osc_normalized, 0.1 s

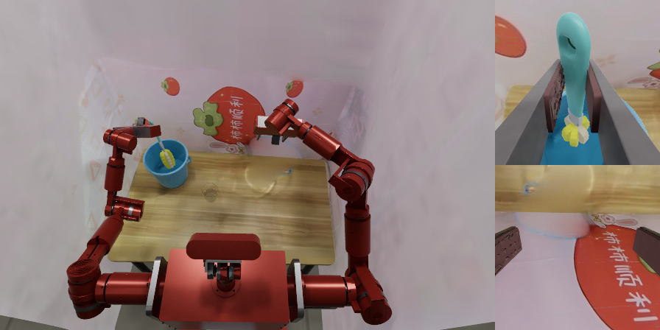R 563 -141 391, 37 9 -92, -1 100 10, 94. L 684 362 292, 72 -19 -67, -10 -98 18, 15. Camera -159 -37 1264, 56 -1 -83, 1 -100 2

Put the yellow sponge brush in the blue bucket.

[0.000, 0.000, 0.000, 0.000, 0.000, 0.000, -0.99, 0.001, -0.001, -0.018, -0.004, 0.009, 0.007, 1.00]
